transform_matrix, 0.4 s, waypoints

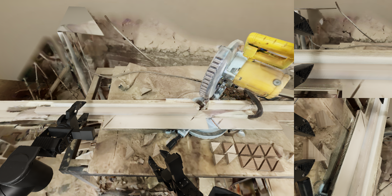R 338 103 106, 46 68 -57, 83 -56 0, 49. L 354 503 186, 85 33 -40, -36 -18 -92, 61. Camera 131 48 749, 57 29 -77, 45 -89 0
right matrix: 0.316 0.829 0.461 0.338 0.469 -0.559 0.684 0.103 0.825 0.000 -0.566 0.106; gripper: 0.049
left matrix: 0.374 -0.360 0.855 0.354 -0.926 -0.182 0.329 0.503 0.037 -0.915 -0.402 0.186; gripper: 0.061

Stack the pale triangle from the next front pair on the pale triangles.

right matrix: 0.247 0.899 0.360 0.317 0.514 -0.437 0.738 0.177 0.822 0.003 -0.570 0.104; gripper: 0.035
left matrix: 0.375 -0.359 0.855 0.354 -0.926 -0.183 0.329 0.503 0.038 -0.915 -0.401 0.186; gripper: 0.062
